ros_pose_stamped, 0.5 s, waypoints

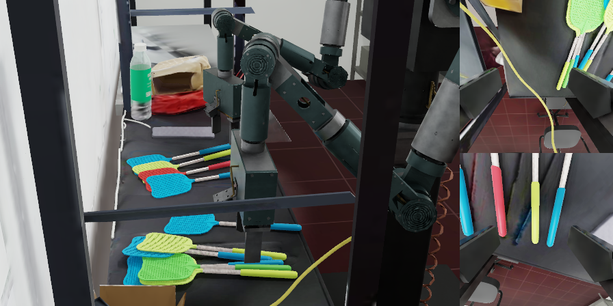R 403 -193 66, 1 1 -100, 40 -92 0, 80. L 437 422 151, 3 -1 -100, 0 -100 1, 80. Camera 559 1179 658, -11 -90 -42, -99 12 0
right_pose: {position: {x: 0.4027, y: -0.1933, z: 0.0659}, orientation: {x: -0.979, y: -0.205, z: -0.005, w: 0.002}}
right_gripper: {position: 0.0800}
left_pose: {position: {x: 0.4372, y: 0.4218, z: 0.1512}, orientation: {x: 1.000, y: 0.000, z: 0.017, w: 0.003}}
left_gripper: {position: 0.0800}

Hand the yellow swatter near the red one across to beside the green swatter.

right_pose: {position: {x: 0.3894, y: -0.2013, z: 0.0185}, orientation: {x: -0.979, y: -0.202, z: -0.002, w: 0.003}}
right_gripper: {position: 0.0248}
left_pose: {position: {x: 0.4373, y: 0.4218, z: 0.1515}, orientation: {x: 1.000, y: 0.000, z: 0.017, w: 0.003}}
